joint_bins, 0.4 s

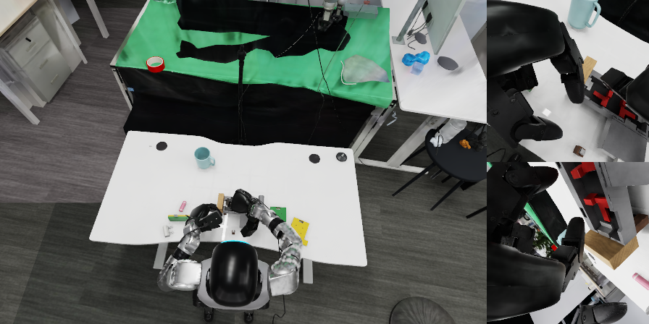R joints -46 -23 61 34 -83 -11 -22, 358 3 73, 54 -3 -84, 5 100 -1, 47, tips -11 55 133, -11 113 131, -48 45 63. L joints -1 28 -21 -24 22 42 -13, 257 89 107, -6 -62 -78, -100 7 3, 35, tips 5 -67 132, 5 -107 131, -40 -46 63. Camera -133 -16 1255, 51 1 -86, 5 -100 2

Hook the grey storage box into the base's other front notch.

132 120 127 108 130 129 142 144 128 127 128 128 128 128 128 128 128 128 128 128 128 128 128 128 102 128 128 128 128 128 128 128 128 128
